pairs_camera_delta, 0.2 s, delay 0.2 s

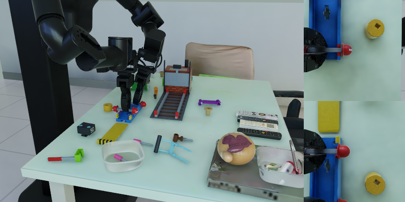R -115 34 1277, -1 93 36, 24 -35 91, 11. L -75 3 1393, -25 87 42, 25 -36 90, 10. Camera 556, 0 -93 -37

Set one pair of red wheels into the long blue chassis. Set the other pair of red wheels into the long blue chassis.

R: grip=-11 | L: position x=+0 y=+7 z=+3 rotation rx=+0.0 ry=-0.1 rz=+0.0 grip=-10
